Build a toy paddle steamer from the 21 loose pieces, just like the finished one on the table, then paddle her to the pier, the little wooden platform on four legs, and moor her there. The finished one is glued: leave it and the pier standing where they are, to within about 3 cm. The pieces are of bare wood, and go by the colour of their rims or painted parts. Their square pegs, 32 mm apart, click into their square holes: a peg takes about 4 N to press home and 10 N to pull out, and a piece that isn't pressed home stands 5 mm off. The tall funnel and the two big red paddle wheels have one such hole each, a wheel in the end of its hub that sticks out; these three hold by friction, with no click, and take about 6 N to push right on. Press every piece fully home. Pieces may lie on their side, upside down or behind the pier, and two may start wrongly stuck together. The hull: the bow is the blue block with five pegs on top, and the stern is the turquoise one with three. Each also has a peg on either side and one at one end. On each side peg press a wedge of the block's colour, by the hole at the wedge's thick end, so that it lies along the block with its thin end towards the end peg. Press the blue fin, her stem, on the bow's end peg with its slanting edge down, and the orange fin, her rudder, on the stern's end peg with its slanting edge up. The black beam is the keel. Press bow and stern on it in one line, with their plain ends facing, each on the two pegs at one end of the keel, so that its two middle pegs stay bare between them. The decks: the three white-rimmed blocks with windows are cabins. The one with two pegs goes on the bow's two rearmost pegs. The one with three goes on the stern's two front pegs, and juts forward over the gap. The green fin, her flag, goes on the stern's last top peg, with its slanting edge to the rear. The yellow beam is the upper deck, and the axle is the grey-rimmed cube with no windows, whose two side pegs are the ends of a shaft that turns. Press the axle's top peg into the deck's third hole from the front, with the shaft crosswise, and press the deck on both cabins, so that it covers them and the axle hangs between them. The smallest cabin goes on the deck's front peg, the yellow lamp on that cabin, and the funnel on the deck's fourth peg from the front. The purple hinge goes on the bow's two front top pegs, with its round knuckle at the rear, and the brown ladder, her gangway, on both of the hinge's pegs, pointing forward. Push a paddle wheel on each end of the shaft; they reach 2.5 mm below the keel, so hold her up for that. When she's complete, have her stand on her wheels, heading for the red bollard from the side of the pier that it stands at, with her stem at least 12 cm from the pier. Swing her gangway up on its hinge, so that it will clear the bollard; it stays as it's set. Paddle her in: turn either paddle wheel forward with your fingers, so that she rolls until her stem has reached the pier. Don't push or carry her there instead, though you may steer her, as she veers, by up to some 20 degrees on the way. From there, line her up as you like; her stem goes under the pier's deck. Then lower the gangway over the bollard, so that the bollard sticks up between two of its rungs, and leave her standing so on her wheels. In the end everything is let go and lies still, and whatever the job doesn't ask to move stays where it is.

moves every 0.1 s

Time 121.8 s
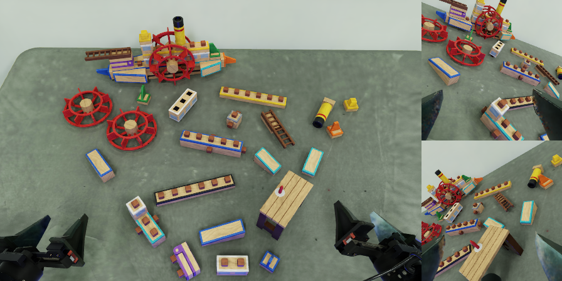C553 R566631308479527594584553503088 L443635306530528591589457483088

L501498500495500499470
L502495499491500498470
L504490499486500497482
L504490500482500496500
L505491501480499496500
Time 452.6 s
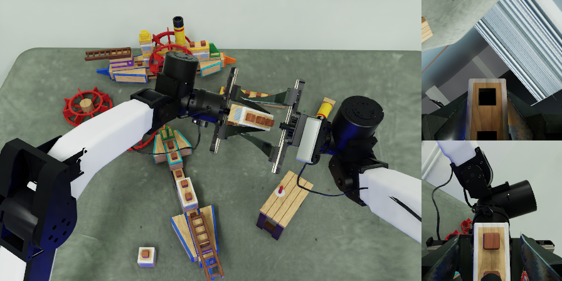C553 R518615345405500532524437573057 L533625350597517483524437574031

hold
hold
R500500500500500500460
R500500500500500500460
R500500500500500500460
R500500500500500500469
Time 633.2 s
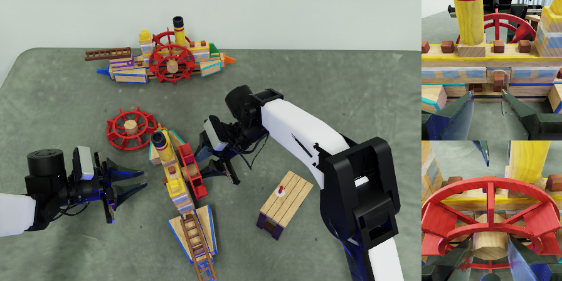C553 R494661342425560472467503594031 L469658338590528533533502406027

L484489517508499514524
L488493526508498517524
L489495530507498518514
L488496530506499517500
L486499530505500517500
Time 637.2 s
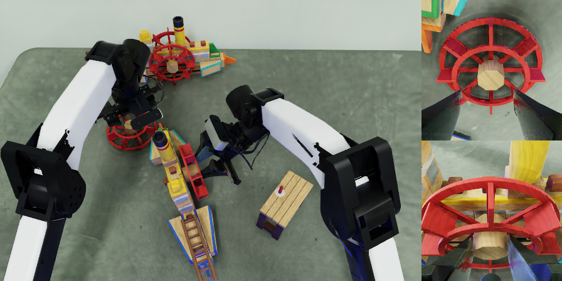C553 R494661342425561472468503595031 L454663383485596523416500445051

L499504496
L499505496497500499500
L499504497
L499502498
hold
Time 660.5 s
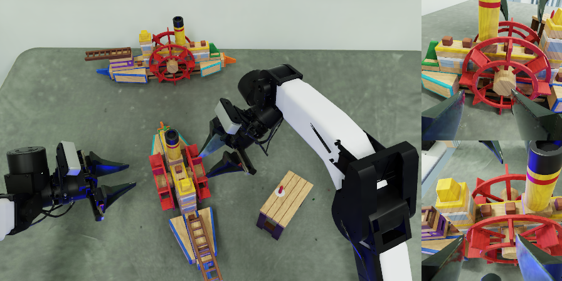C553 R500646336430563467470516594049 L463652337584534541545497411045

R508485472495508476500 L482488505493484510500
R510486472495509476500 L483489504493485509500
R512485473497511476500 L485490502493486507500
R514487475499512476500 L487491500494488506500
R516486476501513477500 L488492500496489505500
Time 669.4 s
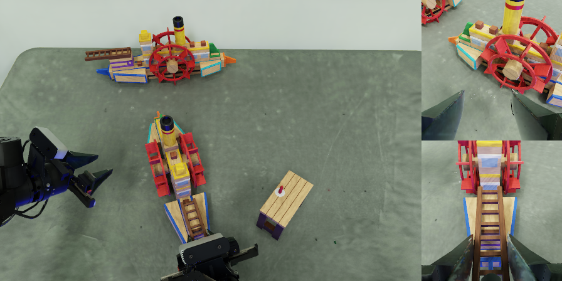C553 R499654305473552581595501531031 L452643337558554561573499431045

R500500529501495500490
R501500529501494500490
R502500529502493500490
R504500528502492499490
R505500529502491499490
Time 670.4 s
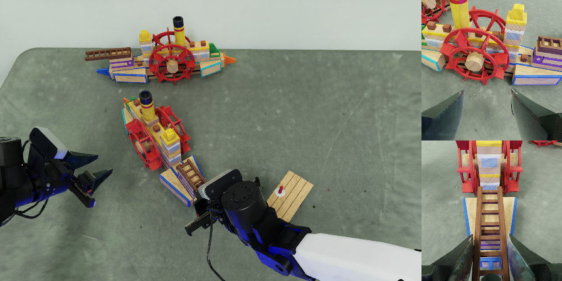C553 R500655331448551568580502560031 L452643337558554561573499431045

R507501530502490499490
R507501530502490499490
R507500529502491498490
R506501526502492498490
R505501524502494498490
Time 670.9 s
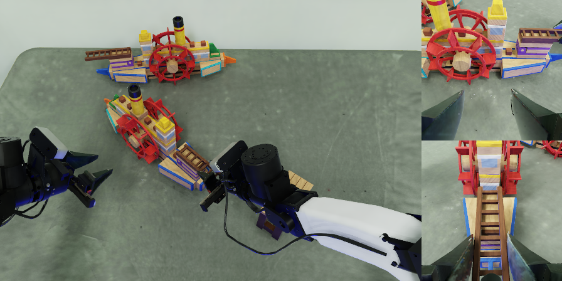C553 R501655342435551557567502574031 L452643337558554561573499431045

R505501522502495499490
R504501521502496499490
R504501515
R504501513502499498490
R504501514502499498490
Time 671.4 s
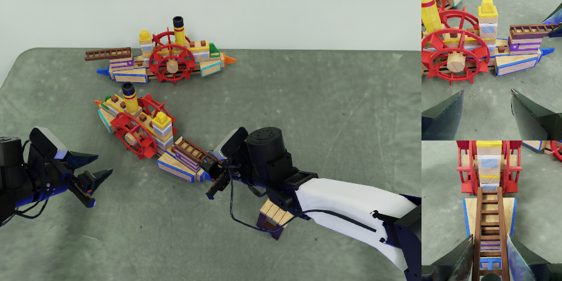C553 R501655348430550551560502580031 L452643337558554561573499431045

R505501513
R505501512501500499490
R504501513501500499490
R504501512
R504501512502501498490
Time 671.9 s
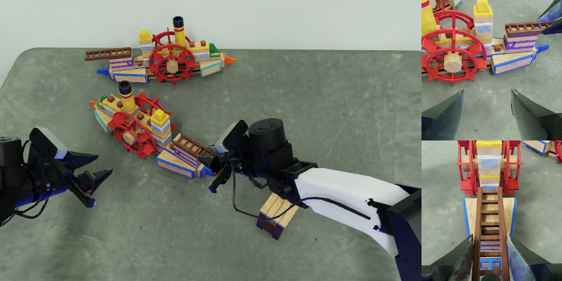C553 R501655351428550547556502583031 L452643337558554561573499431045

R504501513502500498490
R505501511
R505502508501503499490
R505501507501503499490
R505501507501503499490
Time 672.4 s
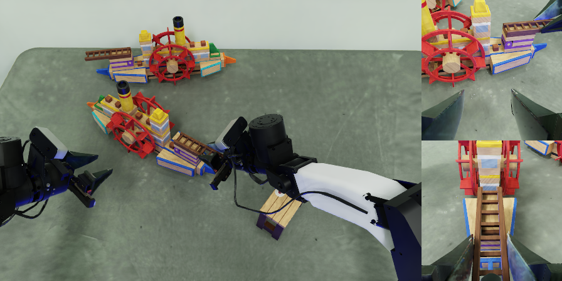C553 R501655352427550545554502584031 L452643337558554561573499431045

R505501507501504499490
R505501506501504499490
R505501507501504499490
R505501506501504499490
R504501506501503499490
R504501506501503499490
R504501505501503499490
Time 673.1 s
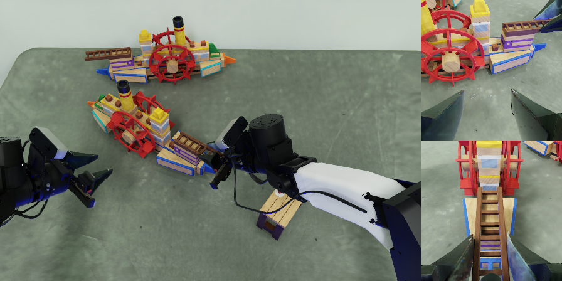C553 R501655353427550546554502584031 L452643337558554561573499431045

R503501504501503499490
R503501504
R503501504
R504501503
R504501503
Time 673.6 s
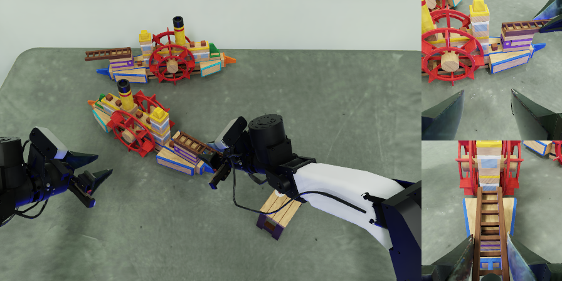C553 R501655353427550547555502584031 L452643337558554561573499431045

R503501503
R503501503
R503501502
R502500501
R501500500
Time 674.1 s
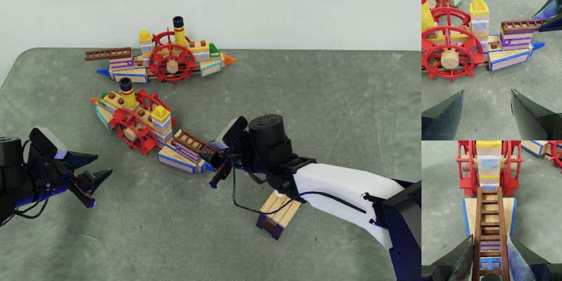C553 R501655354428550548556500583031 L452643337558554561573499431045

hold
hold
R500499499498499497490
R500497499496499494490
R499496499494499491490
R498495499493500490490
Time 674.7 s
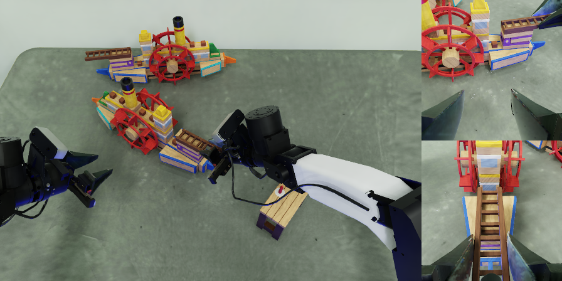C553 R502653354432558546556500583031 L452643337558554561573499431045

R497494498492499489490
R497494499492499489490
R495495498492498489490
R494495497492498489490
R494495497491498489490
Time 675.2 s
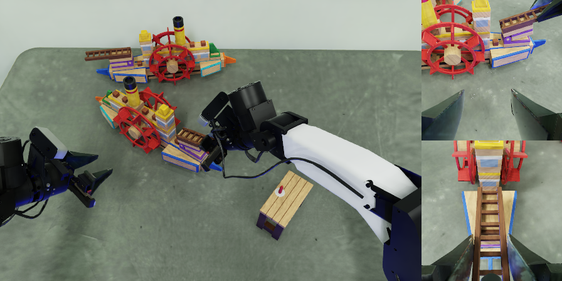C553 R501650356446574539557499582031 L452643337558554561573499431045

R494495497491497489490
R493496496491497489490
R493496496491498490490
R493497496492498490490
R493497495492498491490
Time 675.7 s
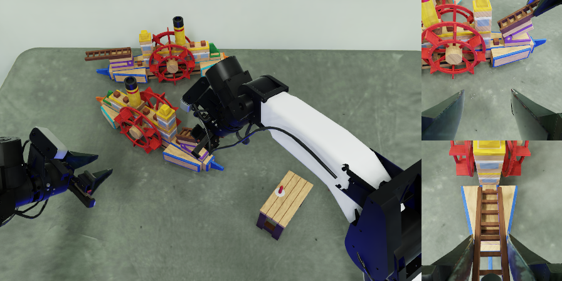C553 R500647357459586530556498583031 L452643337558554561573499431045

R493498495493498493490
R494499495494498495490
R494500494496498498490
R495501494497498500490
R494501494497498501490
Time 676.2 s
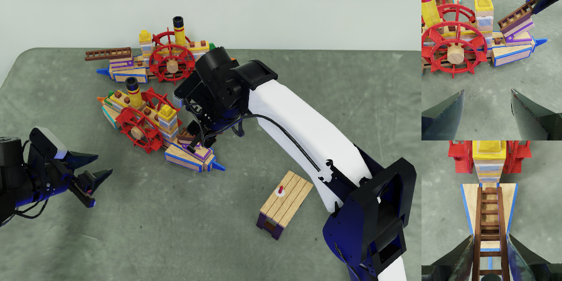C553 R500646358467591525556498583031 L452643337558554561573499431045

R494501494498498501490
R494501494498498501490
R494501495498498502490
R495501495498498501490
R495501495498498501490
R496501495
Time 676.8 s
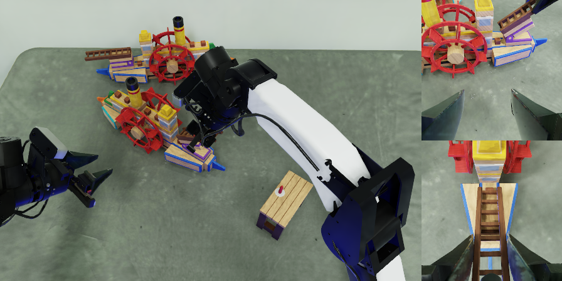C553 R500646358467591525556498583031 L452643337558554561573499431045

R496501496
R495501496
R495500496
R496501496
R496500496
R496500496
R496500497
R496500497
R496500497
R496500497
R497500497
R497501497
R497500497
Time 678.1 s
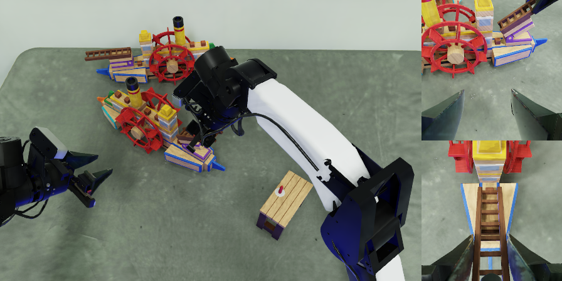C553 R500646358467591524556498583031 L452643337558554561573499431045

R497500497
R498500498
R498500498
R498500498
R498500498
R498500498
R498500498
R498500499
R498500499
R498500499
R498500499
R498500499499499501520
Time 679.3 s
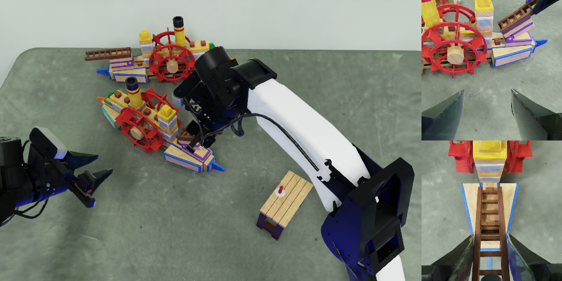C553 R499646357466591524556499583032 L452643337558554561573499431045

R498500499499499501520
R500500500500500500516
R509495512505504498500
R511495514506505497500
R509495511505504498500
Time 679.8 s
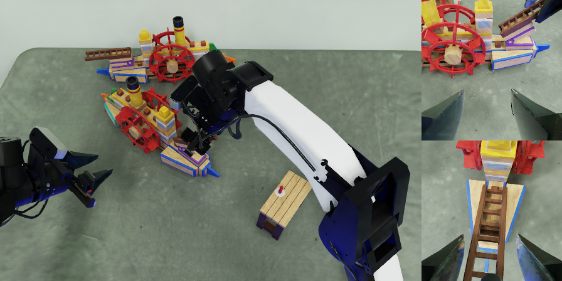C553 R497648355464591520553503584049 L452643337558554561573499431045

R505496506503503499500
R507487501 L500499505497500496479
R510476498 L501499511493500493479
R517468493500499500500 L501500516489501489487
R522467490499498500500 L501501518486501487500
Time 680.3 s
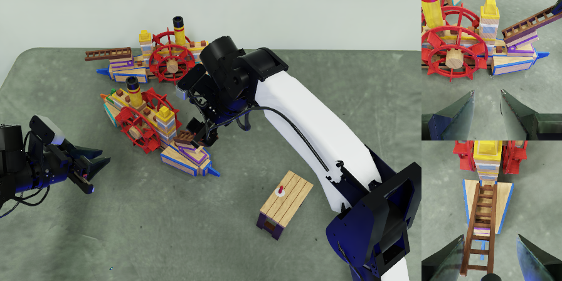C553 R501640356465591523555500583049 L452642341562554557572490431025

R517480491498497500500 L502501511489501490500
R519489489497495502500 L501502512489500489500
R525494487496492503500 L500502517486500486500
R532495487496490505500 L497504521484499484500
R532497486496489506500 L497505519484500484500
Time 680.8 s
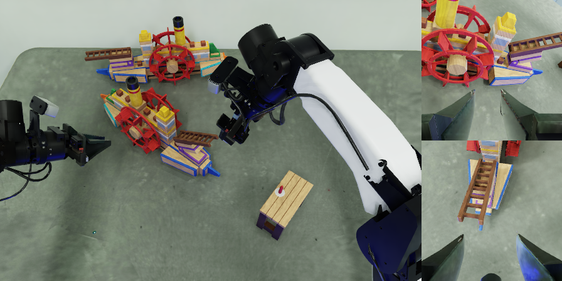C553 R515633351460590515548506588049 L451642352573551546567460437025

R531500486497489508500 L496506519484500483500
R531500488498490509500 L495507519483499483500
R530501496500492510500 L494508519483499483500
R530502502501493510500 L493509518484499483500
R529507499503493512500 L492510518484498483500
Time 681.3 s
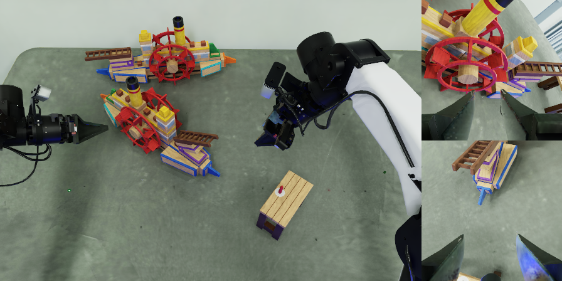C553 R530634348448585509538514591049 L447645362583542537556434450025

R528509494504492514500 L491511518484498483500
R523508491505491515500 L490512517485498483500
R521507490506491515500 L490513515485498483500
R517506488507493514500 L491512512487499485500
R515505487508494513500 L492511511488499486500
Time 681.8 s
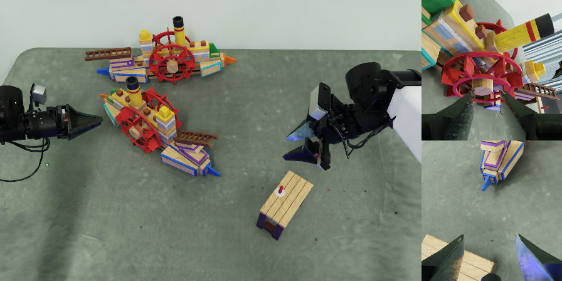C553 R544641343430571508526515595049 L441650372590528533538413470025

R511502488508495512500 L493510509489499488500
R510502489508496512500 L494510508490499489500
R509501489508497511500 L496510507492499490500
R508500490507498509500 L497510506493499491500
R503498494505498506500 L498507504495500494500
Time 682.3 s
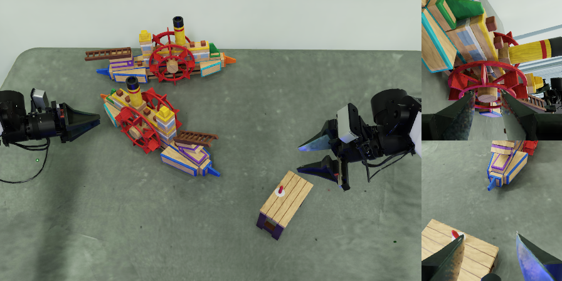C553 R550643339421559513521507597049 L439654376593519532526405481025

R502498494504499506500 L502505503497500496500
R503498493504499506500 L505505501498500497500
R503498494503499505500 L505505501
R502498494503499505500 L506502501
R502499493503499505500 L507501501
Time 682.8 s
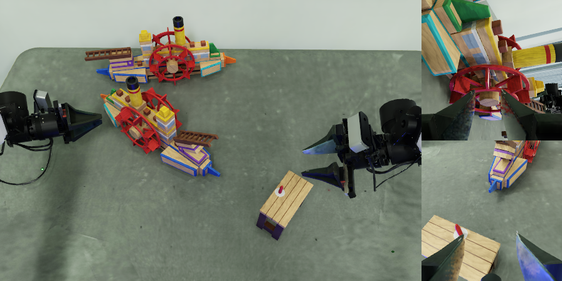C553 R552643337417554516520503598049 L440655377593517533524404483025

R501498494502500504500 L506501500
R501498494503500504500 L504501500
R502498494503500505500 L502501499
R501498496502500504500 L501502499
R499497497501499503500 L501502499
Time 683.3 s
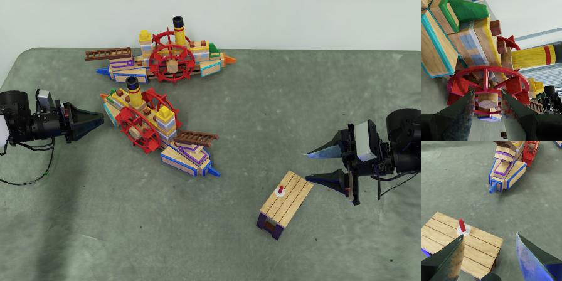C553 R553644335415550518521500598049 L441655377593517533523404483025

R498496498 L502502499
R498497497 L501502499
R498497498
R498497498
R499498498
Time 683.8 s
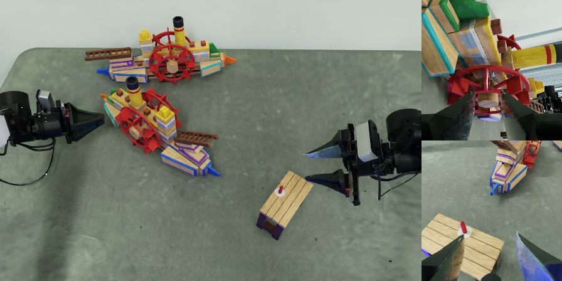C553 R553643335415549518520500598049 L441655377593517532523404483025

hold
hold
hold
hold
L502502503499502499500
L505503505498504498500
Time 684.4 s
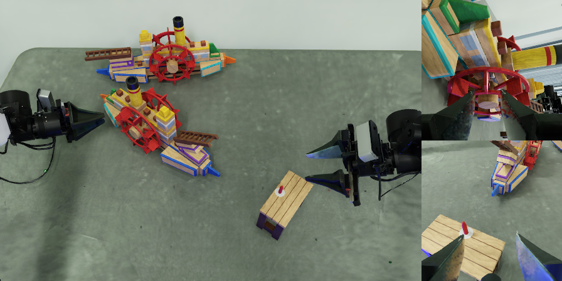C553 R553643335414549517520500598049 L441655378593516532523404483025

L507504505498506498500
L507504505498506498500
L509504502498504498500
L511503500
L509501502
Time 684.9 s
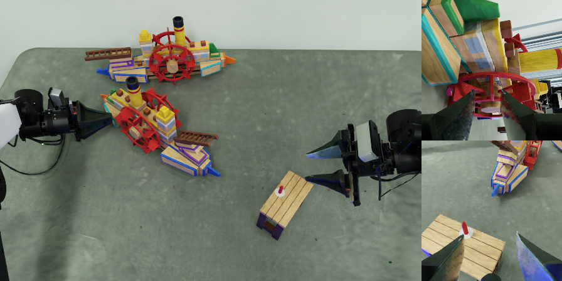C553 R553643335414549517520500598049 L445658380596515524519403485025

L507498503
L506496503
L506497503
L507498503
L507498503
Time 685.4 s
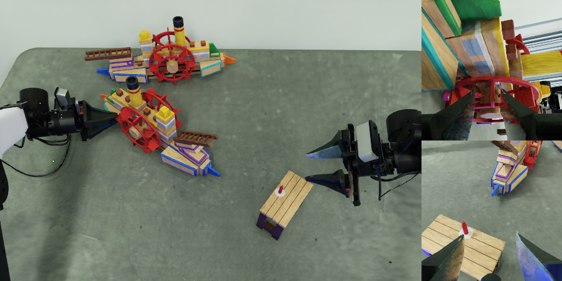C553 R553643335414549517520500598049 L448659381596514524518403485025

L504497502
L501497502
L499498501
L499498501
L499498501500499502476
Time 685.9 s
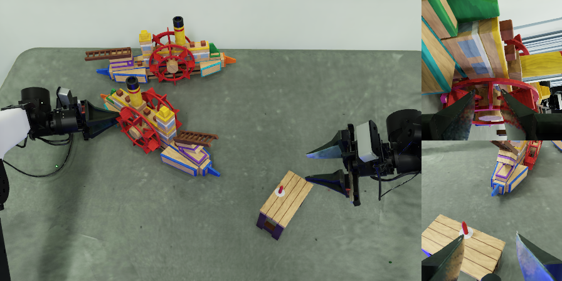C553 R553643335414549517520500598049 L449658381596514524518403484018

L499498501500499502476
L500499501500499501489
hold
hold
hold
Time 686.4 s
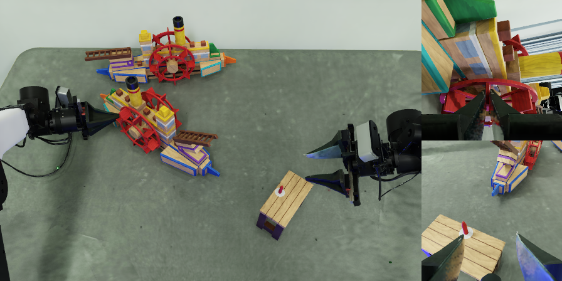C553 R553643335414549517520500598049 L449658381596514525518403485003

hold
hold
hold
hold
L502499498503500504498
L505498496506500507498
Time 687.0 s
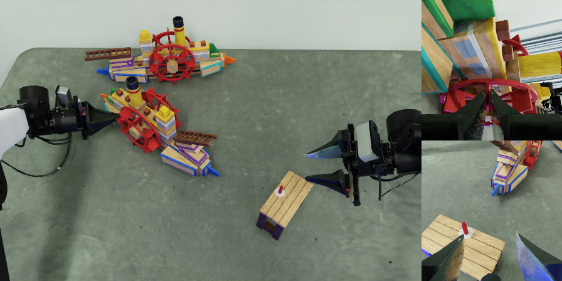C553 R553643335414549517520500598049 L449657381595517525521404483003

L508496494509500511498
L510495493511500513498
L511495491512501514498
L512495491512501515498
L513496490512501515498
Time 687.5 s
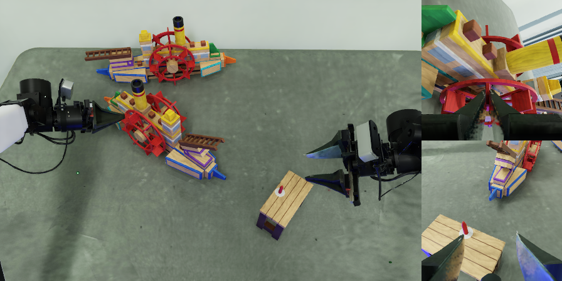C553 R553643335414549517520500598049 L454654377590532530541415467003

L513496490512500514498
L513496490511500514498
L513497490511501514498
L514497490511501514498
L514498489511501514498
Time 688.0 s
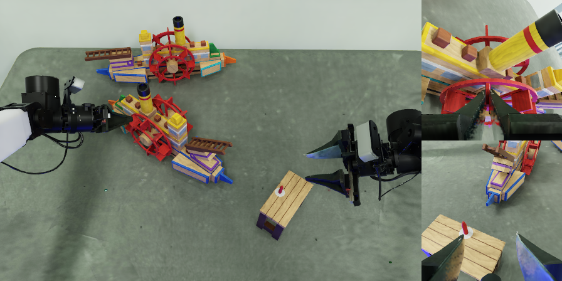C553 R553643335414549517520500598049 L459651373582544536557432455003

L514498489511501515498
L515499488511501515498
L515500488511501515498
L514500488511501514498
L514501488511501514498
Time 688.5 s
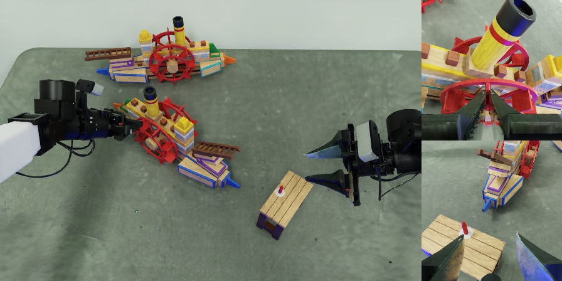C553 R553643335414549517520500598049 L467648367569555547572459443003

L515501488511501514498
L515502488510501515498
L515502488510501515498
L515503487510501515498
L515503487510500514498
